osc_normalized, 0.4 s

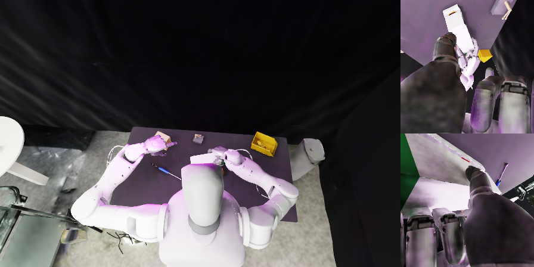R 441 -42 81, -8 34 -94, -98 -20 1, 63, tips -52 -60 200, -51 -139 201, -25 -78 97, -4 -80 91, 14 -84 82. L 426 219 266, 35 -33 -88, 57 -67 48, 79, tips -53 59 195, -55 153 195, -22 83 95, -3 85 90, 15 90 78. Camera -93 -1 1357, 50 3 -87, 4 -100 -1

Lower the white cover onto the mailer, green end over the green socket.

[0.003, 0.001, -0.038, 0.000, 0.000, 0.000, 0.00, 0.000, 0.000, 0.000, 0.000, 0.000, 0.000, 0.000, 0.000, 0.000, 0.000, 0.000, 0.000, 0.000, 0.000, 0.000, 0.000, 0.000, 0.000, 0.000, 0.000, 0.000, -0.71, 0.000, 0.000, 0.000, 0.000, 0.000, 0.000, 0.000, 0.000, 0.000, 0.000, 0.000, 0.000, 0.000, 0.000, 0.000]
